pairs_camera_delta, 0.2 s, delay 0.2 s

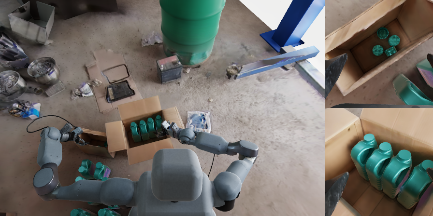R -40 142 1406, -66 -11 74, 58 -70 41, 101. L -560 222 1381, 32 22 92, 71 60 -38, 100. Camera 1610, -2 -52 -86

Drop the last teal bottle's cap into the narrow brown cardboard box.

R: position x=+2 y=-2 z=-3 rotation rx=+0.1 ry=-0.2 rz=+0.1 grip=+1 | L: position x=+4 y=-5 z=-15 rotation rx=+0.5 ry=+0.3 rz=-0.1 grip=+1
